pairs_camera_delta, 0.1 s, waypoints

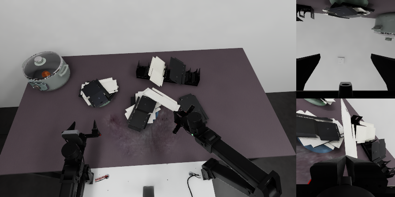R 144 74 892, -43 -41 80, 55 -82 -13, 0. L -329 128 860, -3 -78 63, -99 8 6, 106. Camera 986, -1 -51 -86

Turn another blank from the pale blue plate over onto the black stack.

R: position x=+36 y=-3 z=-5 rotation rx=-14.6 ry=-9.4 rz=+8.8 grip=-1
